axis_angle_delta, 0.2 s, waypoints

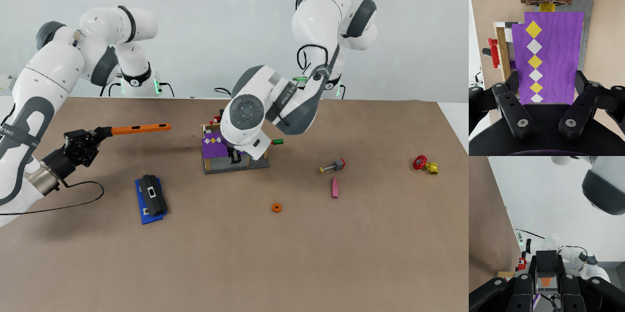R 483 -395 172, -80 60 0, 0 0 100, 23. L 481 -17 132, -48 -7 -87, 87 12 -48, 75. Camera 1073 -34 853, -60 3 -80, 2 100 3

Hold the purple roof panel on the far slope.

right position: 0.2 2.8 -2.5; rotation: 0.16 0.10 -0.98 0.1; gripper: 0.0
left rotation: 0.23 -0.44 0.87 0.1; gripper: 3.5
